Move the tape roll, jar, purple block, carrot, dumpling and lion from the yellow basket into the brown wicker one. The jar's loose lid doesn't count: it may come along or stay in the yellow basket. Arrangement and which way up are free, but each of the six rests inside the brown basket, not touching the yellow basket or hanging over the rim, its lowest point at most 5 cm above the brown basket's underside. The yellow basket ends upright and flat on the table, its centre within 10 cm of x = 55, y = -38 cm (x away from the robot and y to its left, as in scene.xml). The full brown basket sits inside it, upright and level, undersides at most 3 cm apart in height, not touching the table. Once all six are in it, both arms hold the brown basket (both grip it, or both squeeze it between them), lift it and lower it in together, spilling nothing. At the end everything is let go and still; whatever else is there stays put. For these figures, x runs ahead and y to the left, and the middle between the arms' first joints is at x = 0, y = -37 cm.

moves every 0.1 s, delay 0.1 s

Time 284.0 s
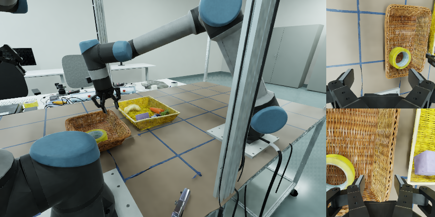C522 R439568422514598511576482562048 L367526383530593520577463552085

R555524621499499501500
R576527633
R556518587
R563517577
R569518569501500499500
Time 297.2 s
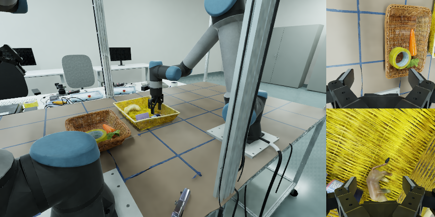C522 R491595474500600500551500586073 L367526383530593520577463552085

R501517499
R501512499
R501508499
R501505499
R501504499
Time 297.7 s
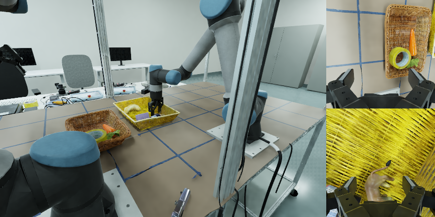C522 R491599474500600500551500586073 L367526383530593520577463552085

R501502499
hold
R501501499500500500460
R500501499500500500460
R500500499500500500460
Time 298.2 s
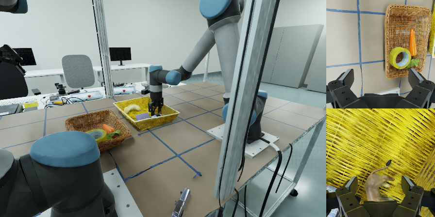C522 R491600473500600500551500586062 L367526383530593520577463552085

R500500500500500500460
R500500500500500500460
R500500500500500500460
R500500500500500500460
hold
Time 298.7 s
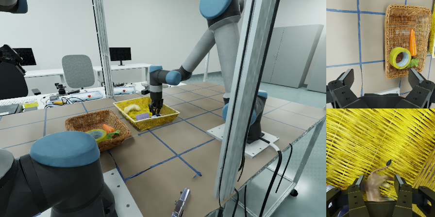C522 R491600473500600500551500586046 L367526383530593520577463552085

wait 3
R500475500
R500450500
R499429501
R499429501
R499454501
R499478501
